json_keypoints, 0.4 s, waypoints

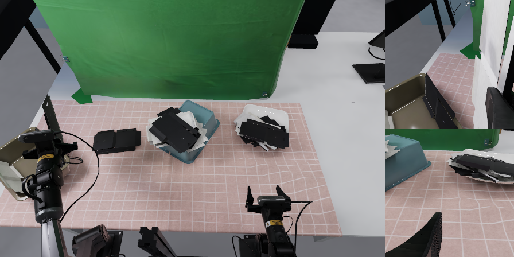R 174 -294 147, 95 1 -30, 2 -100 4, 100. L 278 434 311, 84 42 -35, 37 -91 -20, 2. Camera -101 -39 941, 56 1 -83, 2 -100 0
{"right": {"points": [60.0, -295.3, 183.0, 172.9, -234.0, 144.3, 175.8, -353.7, 148.8]}, "left": {"points": [177.5, 384.3, 352.6, 282.4, 424.2, 308.6, 274.2, 444.4, 313.0]}}

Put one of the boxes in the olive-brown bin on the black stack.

{"left": {"points": [220.9, 357.0, 294.6, 337.7, 382.4, 280.2, 331.3, 397.2, 268.4]}}
